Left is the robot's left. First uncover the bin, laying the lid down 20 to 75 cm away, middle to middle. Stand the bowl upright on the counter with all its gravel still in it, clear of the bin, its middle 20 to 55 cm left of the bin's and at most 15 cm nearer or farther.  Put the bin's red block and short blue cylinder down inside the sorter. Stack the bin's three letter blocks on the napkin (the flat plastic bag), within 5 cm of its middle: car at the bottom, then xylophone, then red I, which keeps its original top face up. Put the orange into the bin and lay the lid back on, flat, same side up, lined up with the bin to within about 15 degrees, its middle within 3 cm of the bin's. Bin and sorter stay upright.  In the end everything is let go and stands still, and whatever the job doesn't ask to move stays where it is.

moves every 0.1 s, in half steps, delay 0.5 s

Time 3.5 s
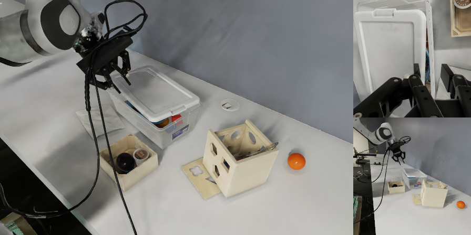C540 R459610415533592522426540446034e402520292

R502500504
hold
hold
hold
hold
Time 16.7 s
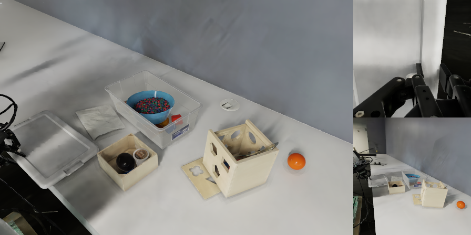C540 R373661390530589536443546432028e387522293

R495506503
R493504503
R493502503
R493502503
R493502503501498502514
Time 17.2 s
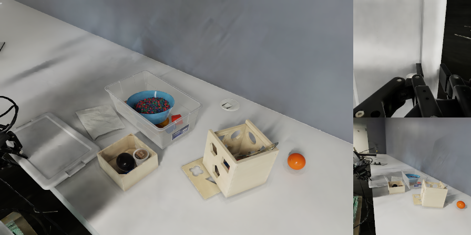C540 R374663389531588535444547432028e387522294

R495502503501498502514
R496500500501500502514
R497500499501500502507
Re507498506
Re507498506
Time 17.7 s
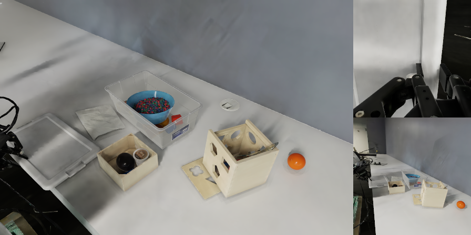C540 R374663389531588536444547432028e387522295

hold
hold
hold
hold
hold
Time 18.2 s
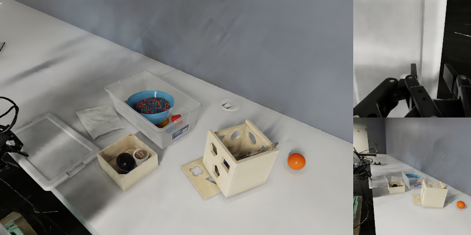C540 R373663390530588537444547432042e387522296

R494474487
R485448478
R504426476498508501488
R529410482500514504488
R564416496502522508491
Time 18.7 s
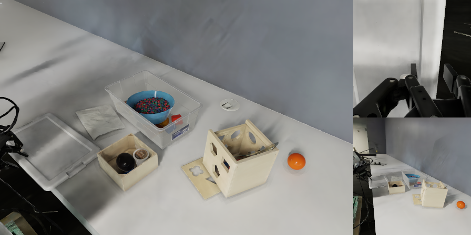C540 R373663390529589536444547432042e388522295

R588428504503526512500
R595446508502526513500
R598456506500526513500
R598462506498528514500
R591464505498526514500
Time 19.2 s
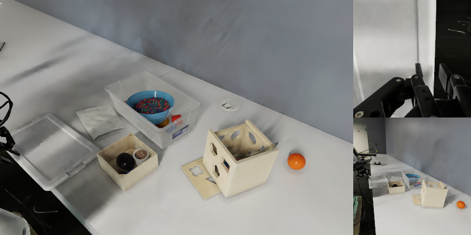C540 R372654388527591532436542436029e393521287

R592466507499526516500
R593466509499528516500
R593468509499526516500
R596466510497528517500
R597466513497528517500
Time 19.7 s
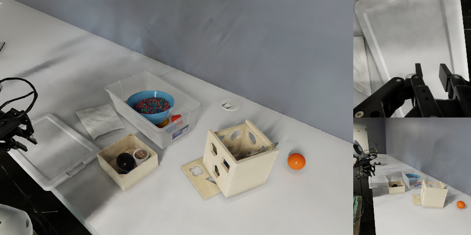C540 R389645392524593529421536451029e398522278

R592464516497526517500
R593464518497528517500
R591466519496528520500
R586468519495526518500
R587472520496526520500
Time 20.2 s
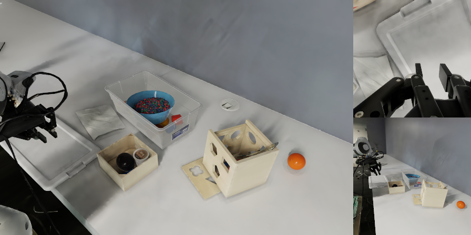C540 R405641395518595525409526468029e401522276

R589474524496526520500
R585476524494526520500
R587478525494526520500
R588476527495526522500
R584478528497526521500
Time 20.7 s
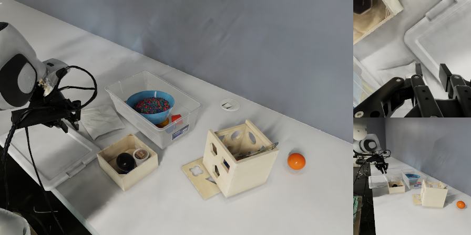C540 R422635398513597523402516487029e403522278

R587478529497526521500
R587478529495526522500
R583478529495524522500
R584478533498524523500
R587478534498526523500
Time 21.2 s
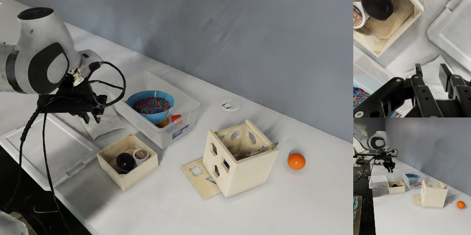C540 R438630402506598521400504507029e406520284

R583480534498524523500
R584480533498524523500
R586478537498524523500
R583480536500524522500
R584480537500526522500
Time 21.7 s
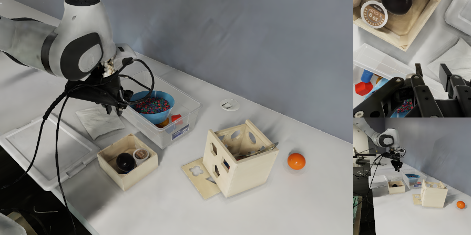C540 R456626407498598520405492529029e410519294

R585480539500526524500
R582482538500526524500
R584482542500528524500
R587482543500528524500
R583484545500528524500
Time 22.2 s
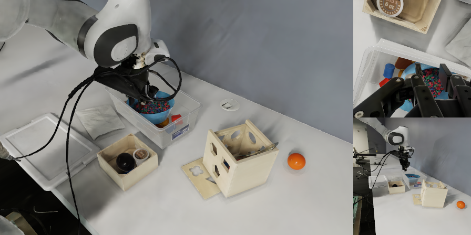C540 R471623411491597521412482545029e415520303

R575494546500526522500
R564502545501522520500
R549508543501520520500
R538510537501516517500
R525504528502510514500
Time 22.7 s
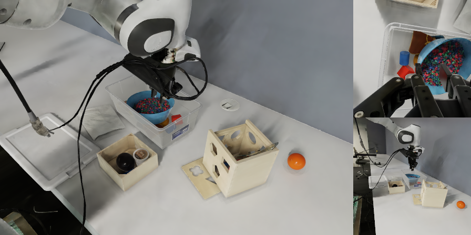C540 R487620415484596524425473560029e422522314

R509506523502506510500
R498506519502502508500
R491508518503500507500
R486510518503500507500
R484512518505500506500
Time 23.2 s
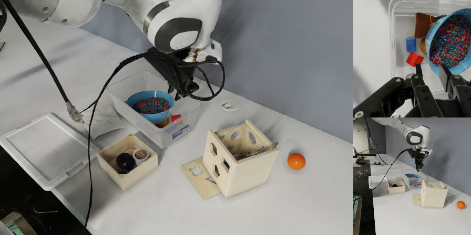C540 R497622420480595525436468569029e428525323

R484514518505500506500
R486512518504500505500
R490508516506500504500
R492502515506500504500
R493500514506500504500
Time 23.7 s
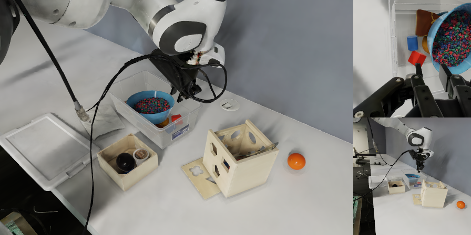C540 R497624421479595524437468570029e429527325

R493498514506500504500
R493498514506500504500
R494498512505500502500
R499500507
hold
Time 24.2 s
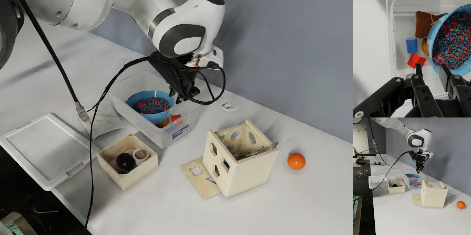C540 R497626421478595524437468570029e429527326

hold
hold
hold
hold
hold
